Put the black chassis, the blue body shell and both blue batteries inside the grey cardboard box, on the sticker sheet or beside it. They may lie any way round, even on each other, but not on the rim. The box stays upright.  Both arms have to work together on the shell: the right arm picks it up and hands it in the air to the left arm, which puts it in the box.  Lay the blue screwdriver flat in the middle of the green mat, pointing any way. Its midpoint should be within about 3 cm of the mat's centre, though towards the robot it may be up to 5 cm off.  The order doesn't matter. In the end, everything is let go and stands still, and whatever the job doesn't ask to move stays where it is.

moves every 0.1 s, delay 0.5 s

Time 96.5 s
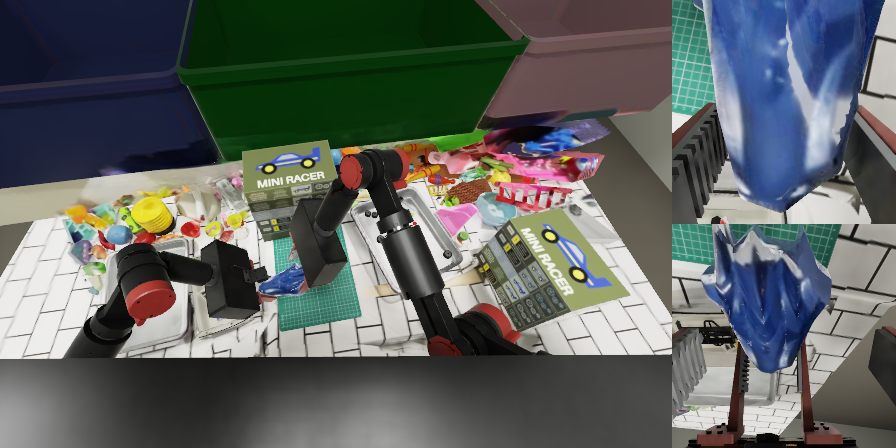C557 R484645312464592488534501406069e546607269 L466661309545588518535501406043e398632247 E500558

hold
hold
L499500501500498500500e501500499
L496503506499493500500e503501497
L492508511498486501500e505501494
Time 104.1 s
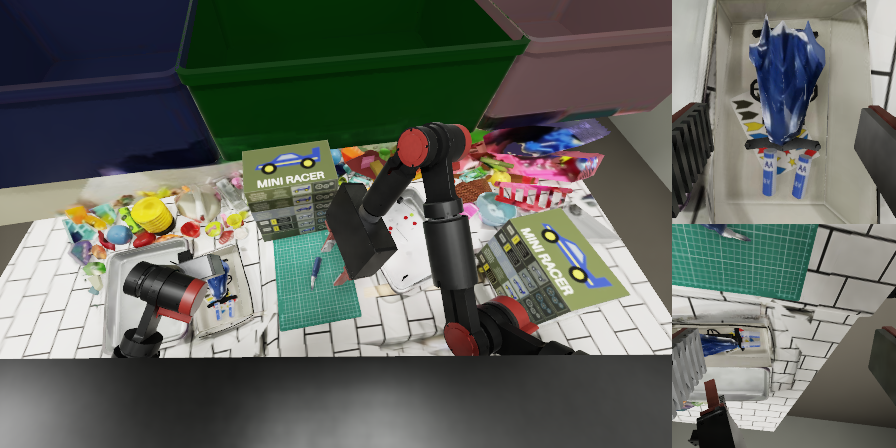C557 R501635312464592488534501406069e553610274 L419669321484590540593500538056e419633230 E500558

done
